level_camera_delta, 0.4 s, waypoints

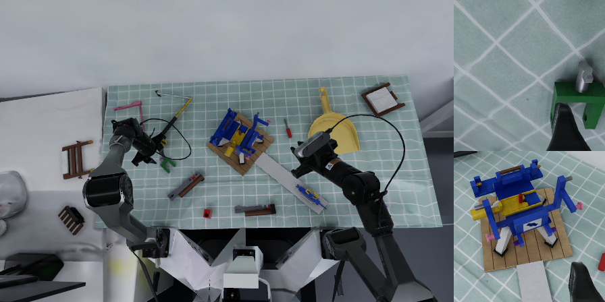R 153 781 251, -47 64 61, 79 -1 62, 20. L -325 1000 297, 13 98 -12, 68 0 73, 34. Camera 1062, -6 95 30, 100 6 0

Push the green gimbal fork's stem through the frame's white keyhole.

R500500500500500500501 L496528508500499499501
